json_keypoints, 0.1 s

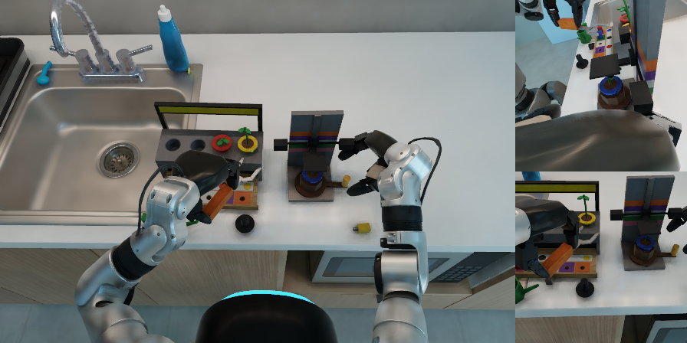R 390 -143 84, -18 86 -48, 96 5 -26, 92, tips -44 27 119, -49 131 116, -61 44 48. L 295 90 120, -23 -38 -90, 85 -52 0, 67, tips 43 46 124, 46 122 118, 60 45 47. Camera 2 -2 722, 51 4 -86, 5 -100 -2
{"right": {"points": [410.9, -246.1, 142.4, 335.4, -146.2, 99.0, 443.8, -140.5, 69.5], "thumb": [-43.6, 26.7, 119.2], "index": [-48.6, 131.2, 116.1], "middle": [-60.7, 44.1, 48.5]}, "left": {"points": [322.0, 134.8, 228.3, 331.7, 67.1, 120.6, 257.9, 112.5, 120.2], "thumb": [43.0, 46.1, 123.8], "index": [46.4, 122.5, 118.3], "middle": [60.3, 44.6, 47.5]}}

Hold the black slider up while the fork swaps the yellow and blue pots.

{"right": {"points": [410.3, -246.4, 135.0, 332.8, -146.5, 93.1, 444.4, -140.2, 62.1], "thumb": [-43.6, 27.1, 119.4], "index": [-48.6, 131.0, 116.1]}, "left": {"points": [319.5, 147.2, 228.3, 327.7, 83.1, 120.6, 262.4, 118.1, 120.3], "thumb": [42.9, 46.6, 123.6]}}
